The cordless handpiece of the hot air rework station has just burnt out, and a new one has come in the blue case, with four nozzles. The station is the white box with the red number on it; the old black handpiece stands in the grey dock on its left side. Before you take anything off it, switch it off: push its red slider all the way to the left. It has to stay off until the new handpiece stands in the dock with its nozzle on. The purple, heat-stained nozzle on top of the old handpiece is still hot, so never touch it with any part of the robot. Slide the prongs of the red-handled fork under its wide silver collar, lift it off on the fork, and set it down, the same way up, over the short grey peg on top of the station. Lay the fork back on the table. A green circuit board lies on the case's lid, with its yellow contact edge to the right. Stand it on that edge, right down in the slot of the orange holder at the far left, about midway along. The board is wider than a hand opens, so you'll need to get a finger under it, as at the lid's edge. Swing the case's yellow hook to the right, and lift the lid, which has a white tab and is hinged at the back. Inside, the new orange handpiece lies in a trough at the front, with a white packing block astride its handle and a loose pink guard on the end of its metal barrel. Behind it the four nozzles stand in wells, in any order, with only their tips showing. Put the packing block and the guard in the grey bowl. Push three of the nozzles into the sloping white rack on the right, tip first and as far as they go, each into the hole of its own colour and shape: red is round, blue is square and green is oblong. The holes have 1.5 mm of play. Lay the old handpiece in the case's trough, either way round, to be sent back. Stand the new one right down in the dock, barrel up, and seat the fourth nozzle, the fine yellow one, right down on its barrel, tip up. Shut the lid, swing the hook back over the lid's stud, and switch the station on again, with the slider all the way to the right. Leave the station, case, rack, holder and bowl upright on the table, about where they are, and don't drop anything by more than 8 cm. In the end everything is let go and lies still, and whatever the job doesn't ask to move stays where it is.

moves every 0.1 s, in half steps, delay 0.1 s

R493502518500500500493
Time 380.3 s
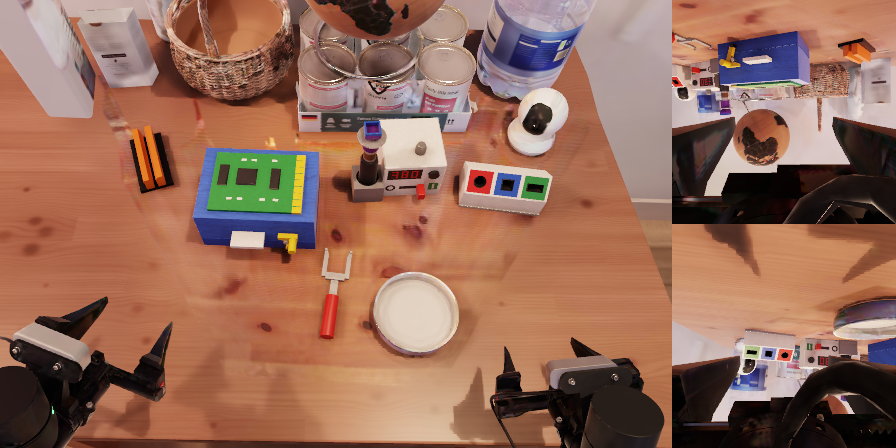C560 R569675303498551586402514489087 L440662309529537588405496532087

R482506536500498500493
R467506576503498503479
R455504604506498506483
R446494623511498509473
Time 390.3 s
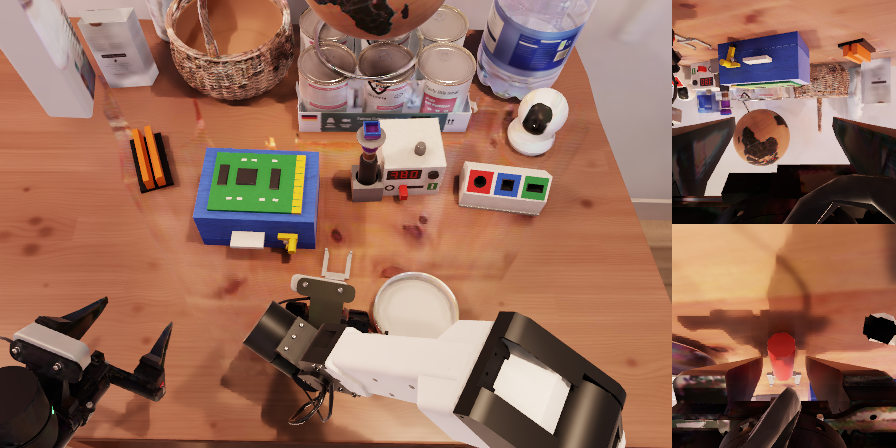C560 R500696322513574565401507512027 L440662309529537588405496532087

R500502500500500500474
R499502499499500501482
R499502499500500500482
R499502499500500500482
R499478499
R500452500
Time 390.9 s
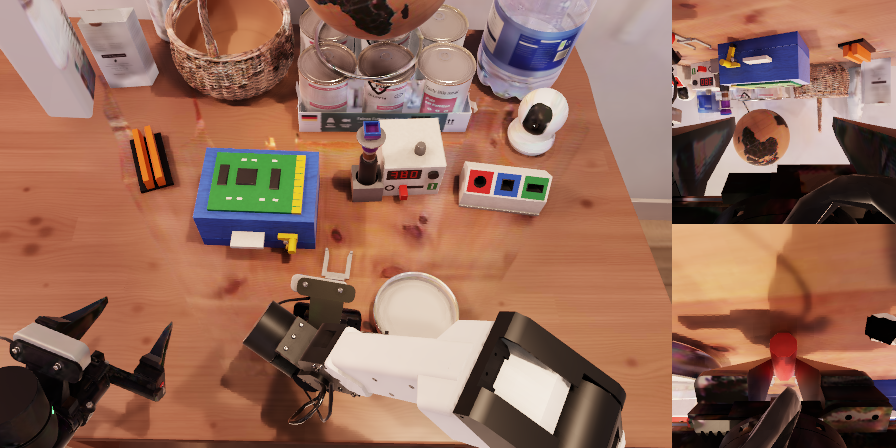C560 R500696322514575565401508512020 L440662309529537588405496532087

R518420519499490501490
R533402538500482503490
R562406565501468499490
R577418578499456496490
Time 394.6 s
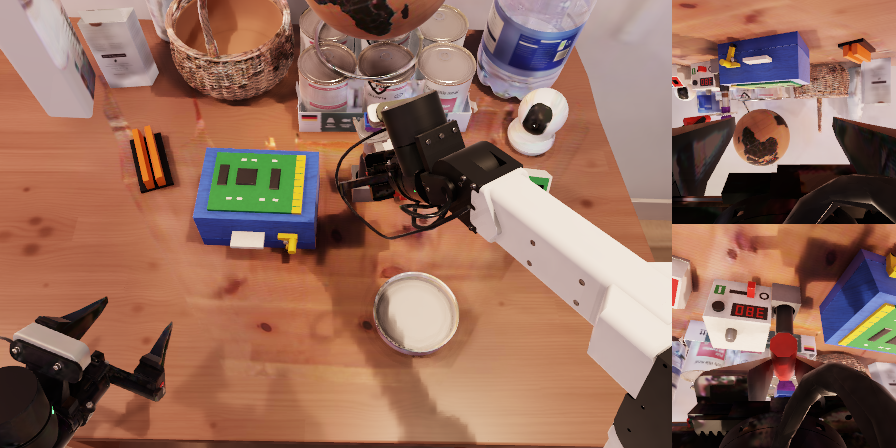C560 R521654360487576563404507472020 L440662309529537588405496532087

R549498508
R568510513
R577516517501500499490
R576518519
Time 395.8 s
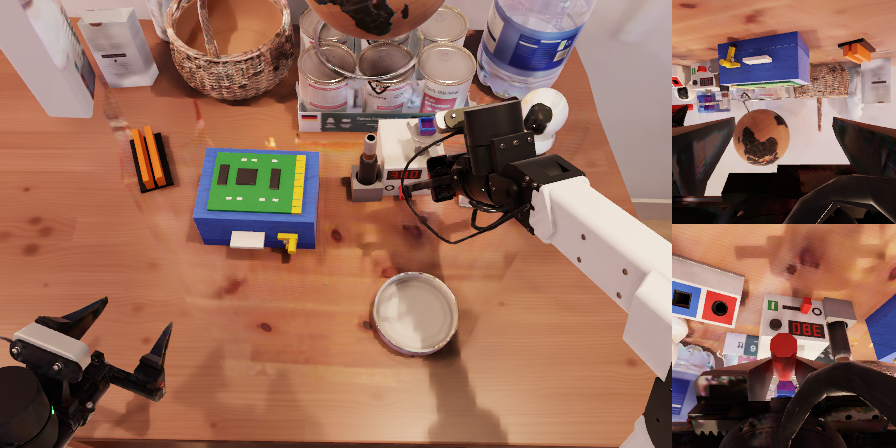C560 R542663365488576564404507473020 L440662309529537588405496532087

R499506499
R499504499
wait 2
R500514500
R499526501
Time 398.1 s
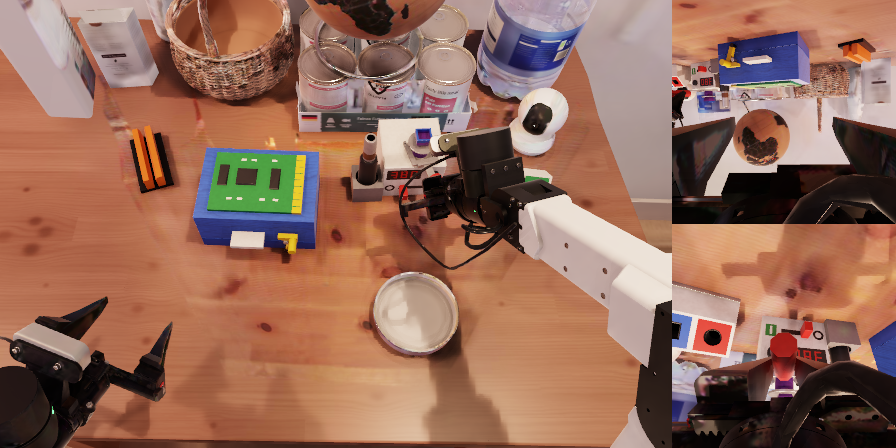C560 R542674363488577563404507473020 L440662309529537588405496532087

R519494433
R513492424
R506492422501502499490
R469498433503510500490
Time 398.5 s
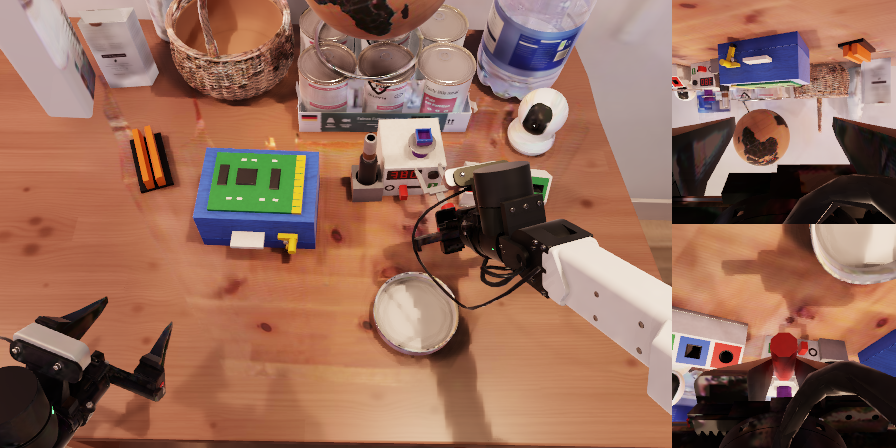C560 R545673349488577562404508472020 L440662309529537588405496532087

R439506442501518501490
R409512446500526503490
R399512447503534503490
R392514445501538501490
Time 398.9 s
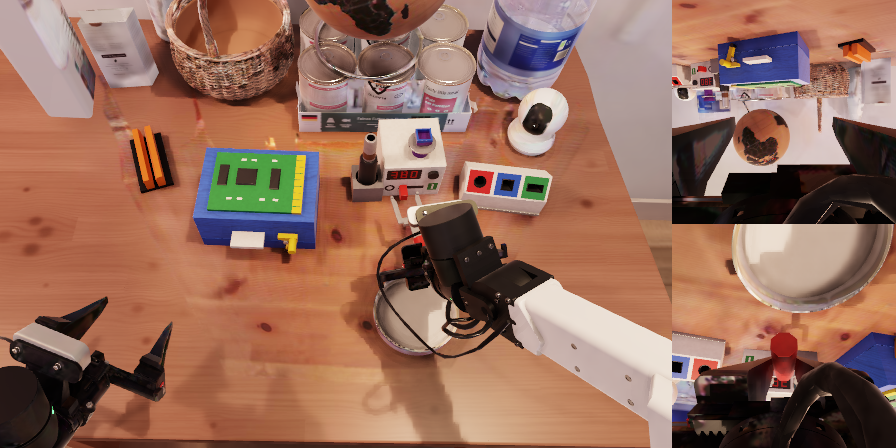C560 R528676334495577563402509482020 L440662309529537588405496532087

R394512447503540503490
R402516450503538503490
R412522451501536501490
R441536465503528500490
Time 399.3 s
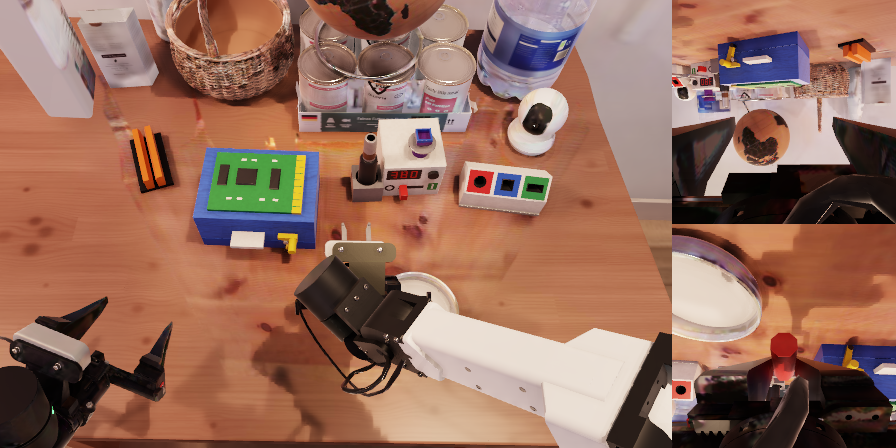C560 R508680324505577563400508498020 L440662309529537588405496532087

R467548477503522500490
R490552493504514499490
R499548501504508499490
R503540506506504500490
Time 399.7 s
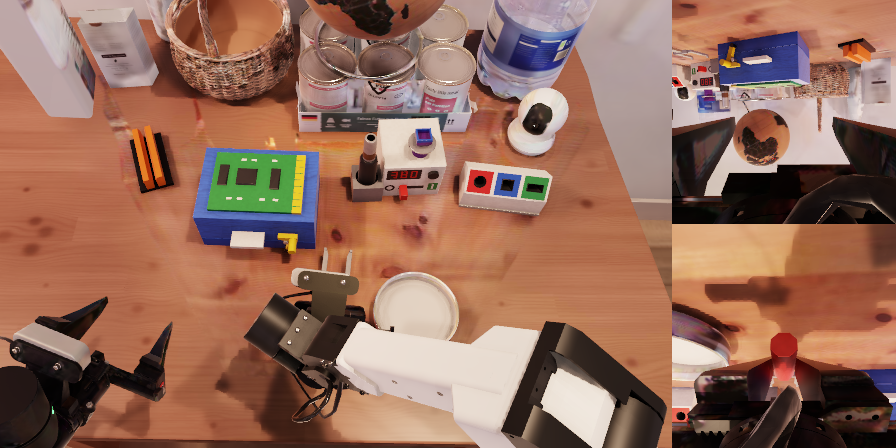C560 R500691319511578562401508508020 L440662309529537588405496532087

R504536504
R504518504
R506504503
R506502500500502497520
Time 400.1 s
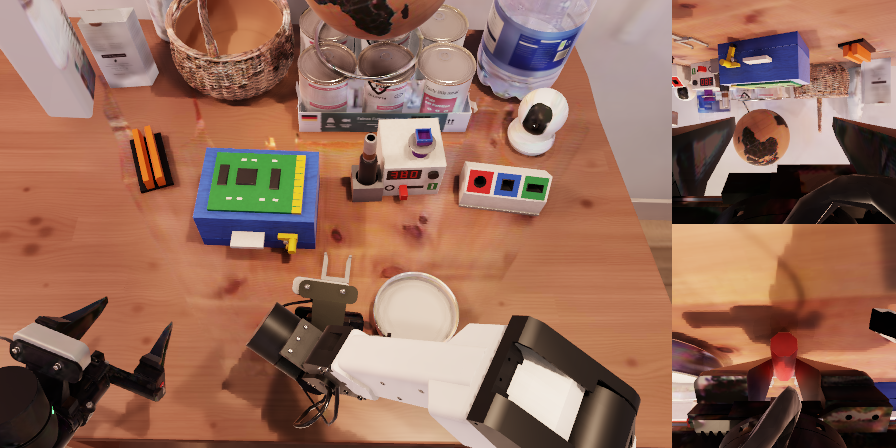C560 R500695320511577563401507509020 L440662309529537588405496532087

R507502499500502497520
R507502499500502497515
R506500500
R506500500
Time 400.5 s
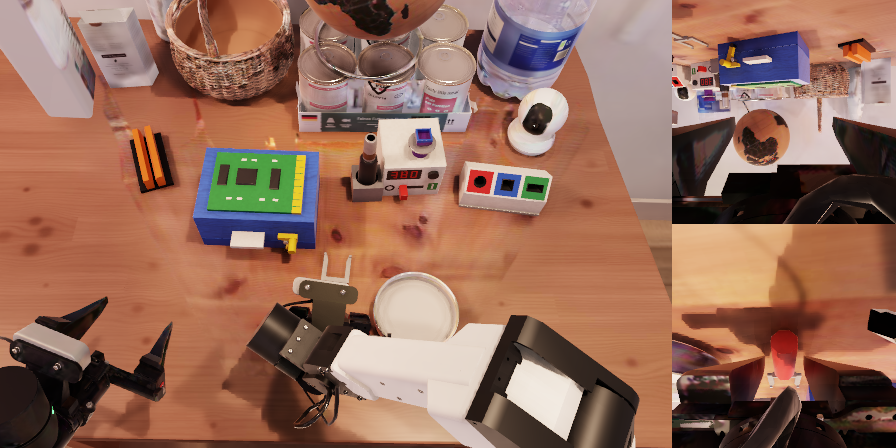C560 R501696320511577563401507509038 L440662309529537588405496532087

R503500500
hold
hold
hold
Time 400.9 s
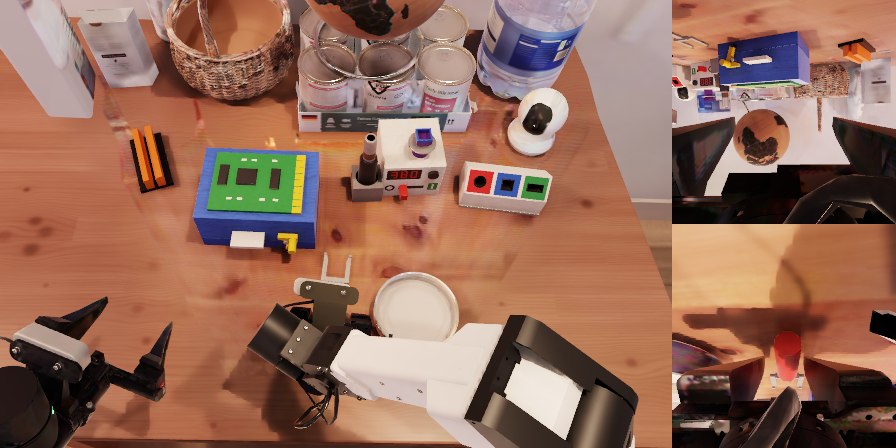C560 R501696320512577563401508510038 L440662309529537588405496532087

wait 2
R500478494 L498506516492502486493
R500456492 L496510534484506471493
R499434496501492501500 L499512557474512450482
R500428503503486500500 L503508569469516436485
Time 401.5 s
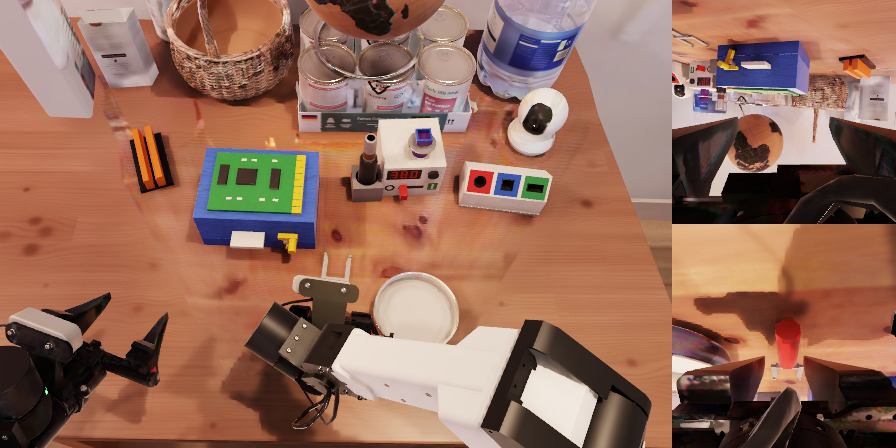C560 R501689319511576564401507509038 L439666315536543583407517532074

R496426531504460499474 L501502576469516430478
R494428555506438500474 L500502578468514429485
R488426580510424502474 L500508578466514427479
R480426589511414500486 L498510576465514428485
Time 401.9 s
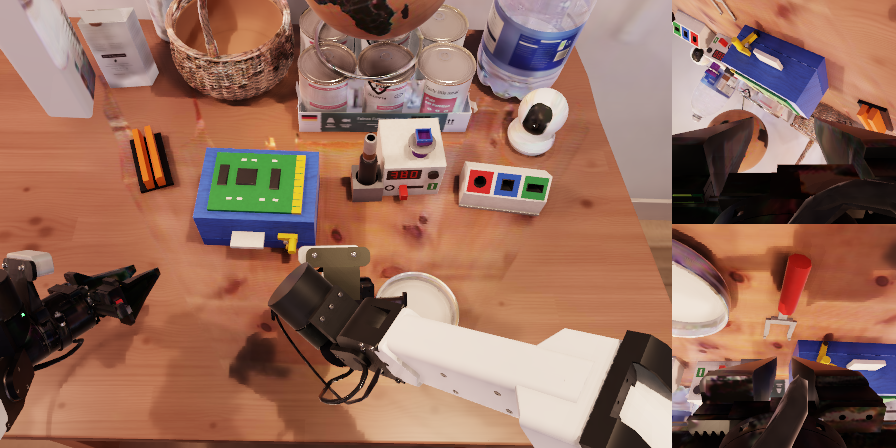C560 R502676328495575567401506486008 L437668328559541570425559529050

R469448607511426500500 L497510575465514428490
R460466621511440500500 L495510573462514428500
R456498619506462500500 L494512572461514430500
R459516611503478500500 L493512571461514430500
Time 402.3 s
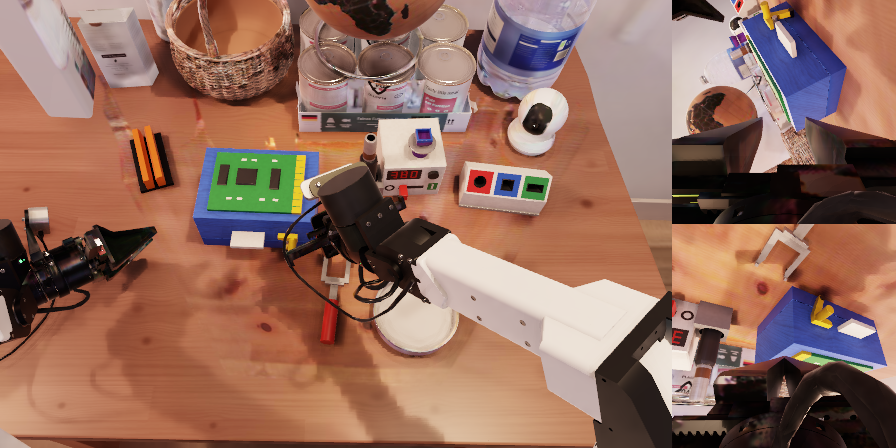C560 R498669355469571563414508449000 L435671346581521555468594512037

R469518577501488501500 L495508552467512445500
R479512548501492501500 L498500535477508461500
R485502522501494501500 L501496516488506478500
R490498507 L503500503493502490500
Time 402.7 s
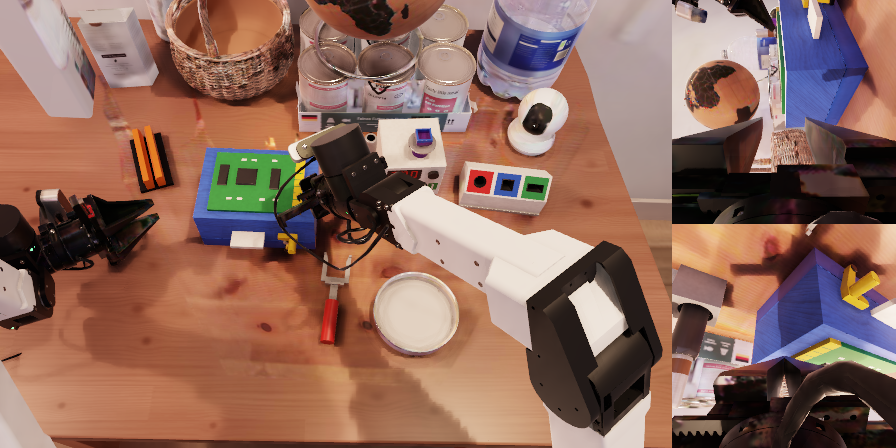C560 R494672366468571562416509447000 L433672355587507549493600498037

R493498501 L504502499
R493496501 L504506499
R493496501 L504508499
R493496501 L501508499
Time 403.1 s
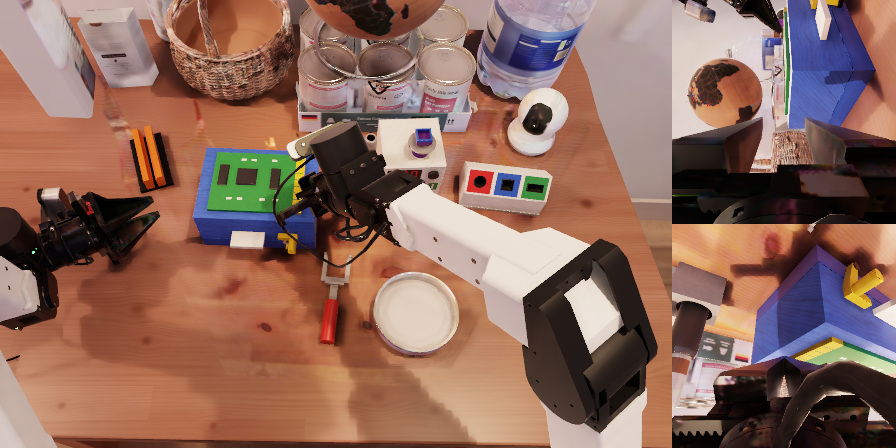C560 R494672366468571562416509446000 L433671355588505548496600497037

R496498501 L501506499
R496498501
hold
hold
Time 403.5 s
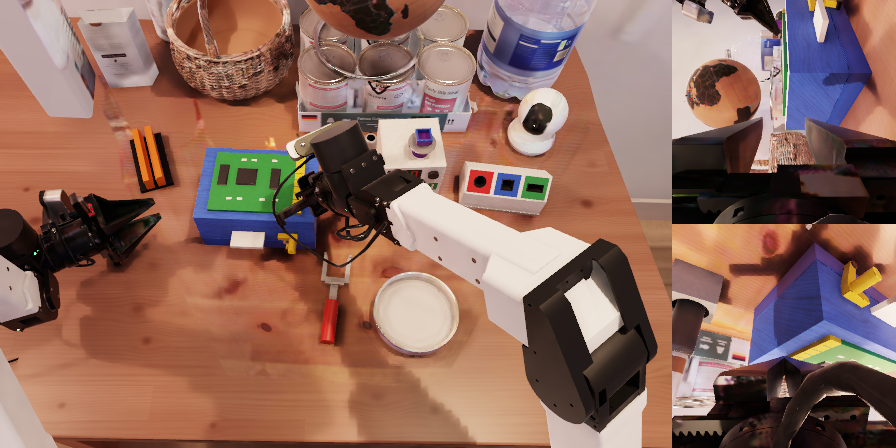C560 R493672366466571562417508445000 L433672354588505548496600496037

hold
R500502500
R500506500
R500512500
R501516499
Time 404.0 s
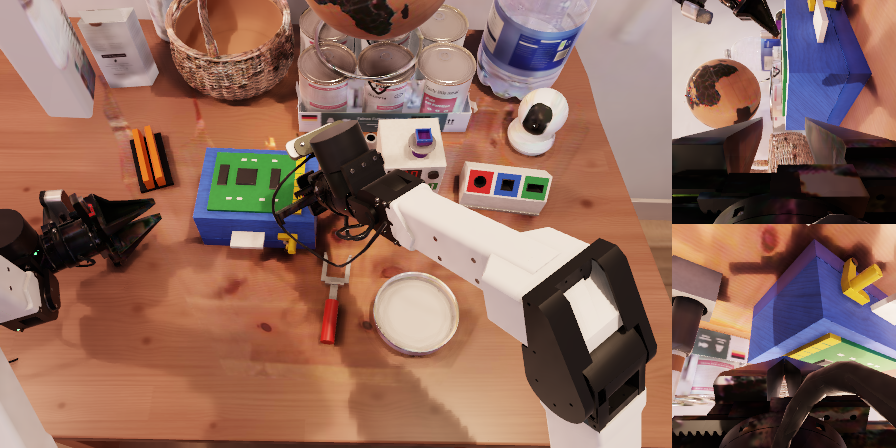C560 R493672367465570562417508445000 L433672354588505548496600496037

R501518499
R501518499
R501518499
R503522497
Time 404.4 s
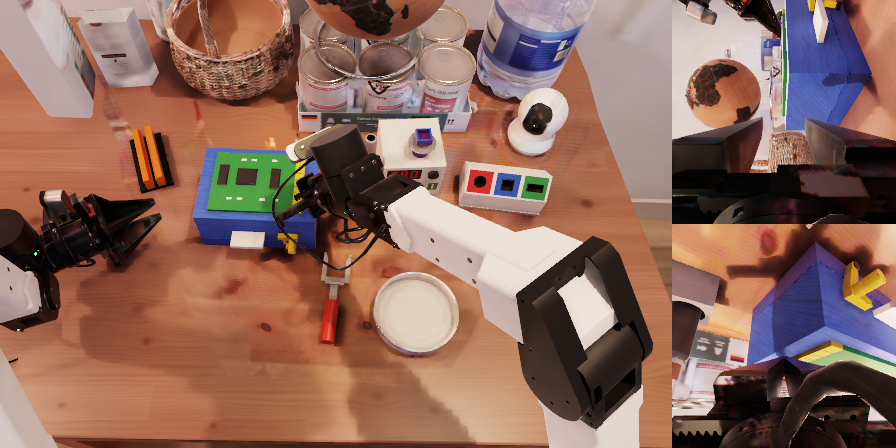C560 R493674367465570563417508445000 L433672354588505548496600496037

R500500500500500500500
R500500500
R501504499
R501504499
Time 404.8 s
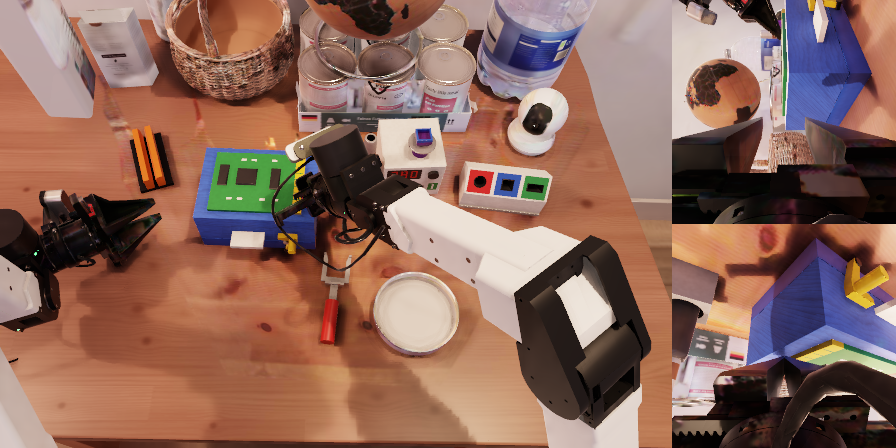C560 R492674368465569563417508445000 L433672354588505548496600496037

R503504497
R489504497
R476504498
R462504495
R458504493
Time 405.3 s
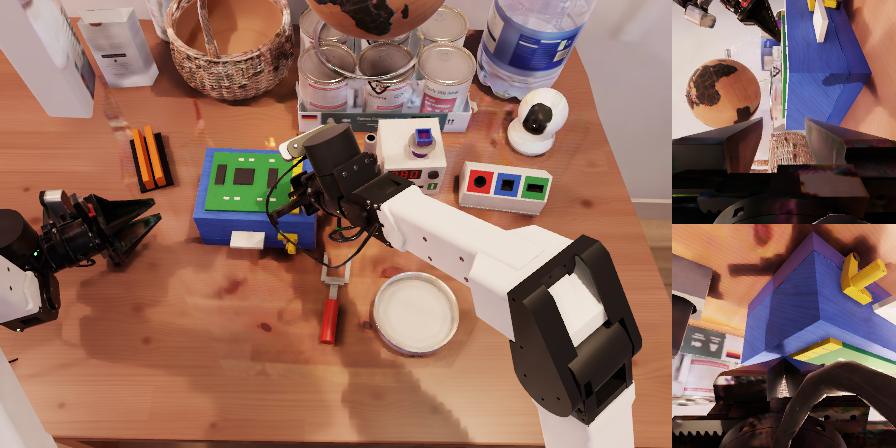C560 R489674368465569563417509445000 L433672354588505548496600496037

R455504493
R455504493
R461506493
R466504494
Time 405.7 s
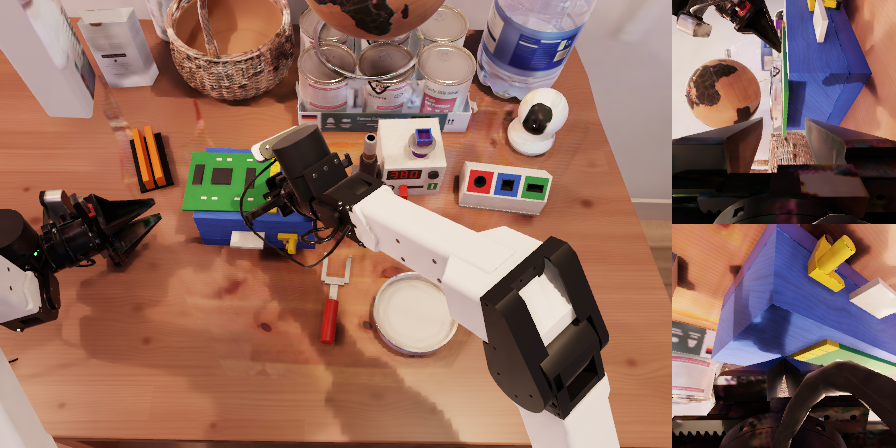C560 R480674367465569563418509444000 L433672354588505548496600496037

R482504495
R493506496
R497506497
R499504499
